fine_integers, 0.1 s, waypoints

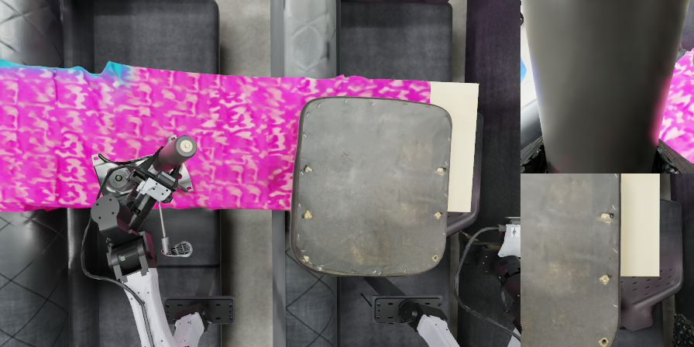R 275 -358 300, 46 0 -89, -3 -100 -2, 94. L 449 347 280, 83 -47 -31, -55 -80 -25, 49. Camera 450 178 1211, -4 -4 -100, 1 -100 4
27518,-35816,29978,-30443,487,-7363,9400,44903,34716,28030,22485,-9227,17464,4861

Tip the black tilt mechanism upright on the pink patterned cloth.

27514,-35812,29983,-30441,487,-7364,9400,44194,38569,26820,22203,-6210,19248,641
